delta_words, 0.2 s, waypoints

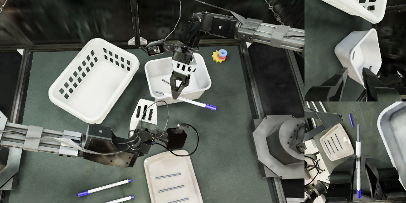R 72 639 297, -25 82 -52, 24 57 78, 8. L -6 645 265, 22 65 73, 18 -76 63, 24. Camera 796, 1 92 40, 100 -1 0

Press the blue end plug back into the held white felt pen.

R right 0 tipaway 0 close 8 L left 12 down 20 near 15 tipnear 11 ccw 4 tipleft 1 open 1
